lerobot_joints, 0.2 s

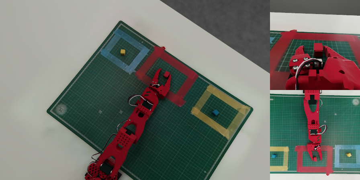R joints -5 66 -24 -26 93, 395 39 16, 96 8 -26, 8 -100 1, 35. Camera 161 -4 749, 16 13 -98, 61 -79 0
{"j1.pos": -4.6, "j2.pos": 65.8, "j3.pos": -24.2, "j4.pos": -26.5, "j5.pos": 93.3, "grip.pos": 31}

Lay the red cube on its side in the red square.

{"j1.pos": -4.6, "j2.pos": 51.3, "j3.pos": -2.5, "j4.pos": -34.1, "j5.pos": 93.3, "grip.pos": 31}
